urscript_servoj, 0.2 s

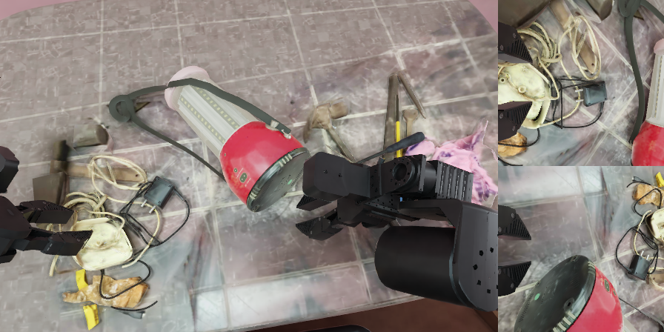R joints -25 -34 52 -140 58 89 104, 328 -60 92, 10 42 -90, 98 -22 1, 27. L joints -62 95 -70 -123 63 50 -32, 358 326 88, 19 -38 -90, -75 -65 11, 50. Camera 155 59 761, 38 -5 -92, -12 -99 0
servoj([-0.4373, -0.5974, 0.9102, -2.4515, 1.0135, 1.5568, 1.8087]) # right
rq_move(190) # right
servoj([-1.0804, 1.6615, -1.2235, -2.1544, 1.0945, 0.8693, -0.5596]) # left
rq_move(137) # left

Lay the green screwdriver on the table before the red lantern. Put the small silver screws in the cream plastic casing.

servoj([-0.2560, -0.6454, 0.6595, -2.4753, 1.0486, 1.5600, 1.8100]) # right
rq_move(184) # right
servoj([-1.1517, 1.6299, -1.1694, -2.0858, 1.4088, 1.0448, -0.3312]) # left
rq_move(62) # left
